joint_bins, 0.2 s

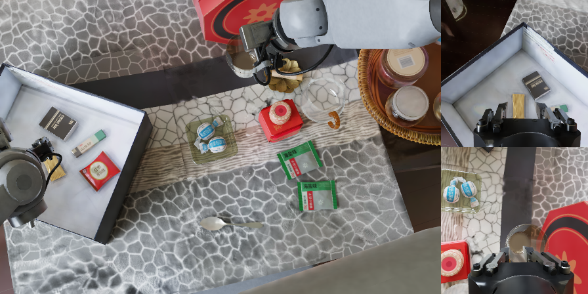R joints 33 57 -114 80 50 -14 -19, 544 -198 140, 23 18 -96, 97 0 23, 23. L joints 12 -32 52 -103 -113 14 -55, 491 282 157, 46 8 -88, 18 -98 0, 44. Camera 124 11 1200, 24 -8 -97, -31 -95 0

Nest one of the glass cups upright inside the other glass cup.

128 128 128 128 128 128 127 67 128 128 128 128 128 128 128 131
